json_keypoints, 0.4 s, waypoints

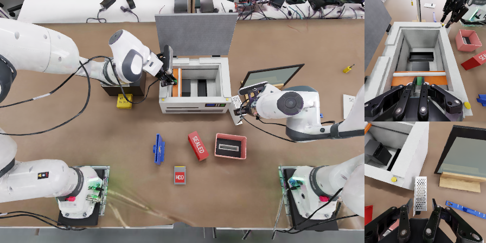R 324 -240 112, 33 9 -94, 29 -96 1, 57. L 470 93 132, 0 -53 -85, -100 1 0, 14. Camera -14 35 938, 32 2 -95, 0 -100 -2
{"right": {"points": [283.6, -250.9, 225.1, 312.6, -203.0, 112.1, 334.7, -277.2, 112.9]}, "left": {"points": [469.9, 157.6, 233.2, 452.4, 93.6, 131.7, 486.7, 93.2, 131.8]}}

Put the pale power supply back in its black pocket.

{"right": {"points": [299.6, -243.5, 193.6, 327.2, -193.8, 80.9, 349.3, -268.8, 80.4]}, "left": {"points": [469.8, 157.3, 233.1, 459.5, 93.3, 131.7, 479.5, 93.1, 131.8]}}
